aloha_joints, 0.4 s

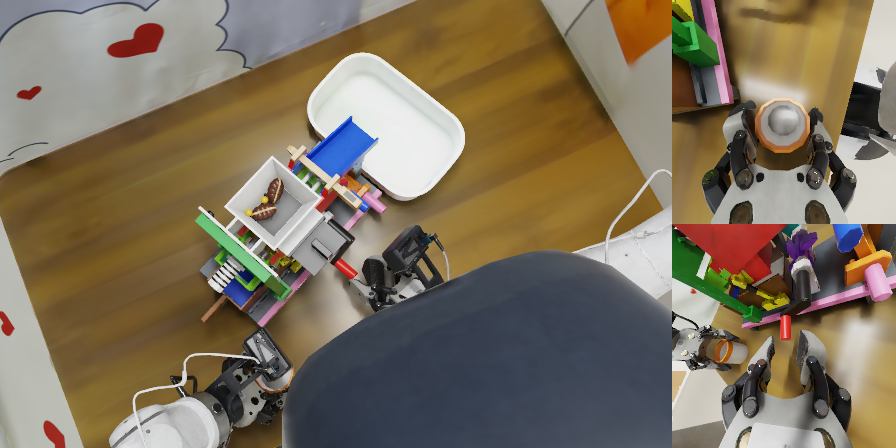R joints -30 -37 -36 -119 9 25 -44, 279 -62 71, 69 58 -43, 36 -79 -50, 32. L joints 41 -26 11 -117 54 -5 -12, 206 109 34, 14 -66 -74, -97 -25 4, 65. Camera 179 25 1030, 20 -9 -98, -42 -91 0
[0.724, -0.446, 0.186, -2.045, 0.936, -0.082, -0.206, 0.54, -0.518, -0.644, -0.623, -2.081, 0.160, 0.428, -0.761, 0.27]

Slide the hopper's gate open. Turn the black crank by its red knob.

[0.724, -0.442, 0.187, -2.053, 0.945, -0.073, -0.210, 0.72, -0.519, -0.644, -0.623, -2.080, 0.160, 0.428, -0.762, 0.27]
